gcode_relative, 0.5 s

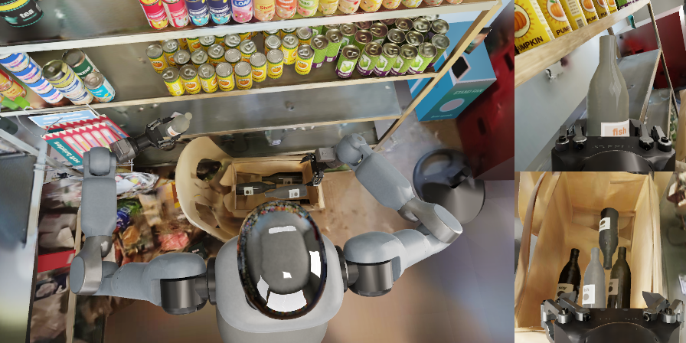R 387 -174 -347, 2 46 -89, 100 5 4, 93. L 547 277 -125, 50 -81 -30, -84 -38 -38, 57. Camera -9 31 951, 31 -1 -95, -9 -100 -2

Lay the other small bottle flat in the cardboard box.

T1 G91 G1 X3.5 Y-18.6 Z22.1 A1.9 B-0.5 C-0.6 S94.4
T2 G91 G1 X-8.4 Y-19.4 Z8.3 A2.0 B0.6 C-1.2 S16.2
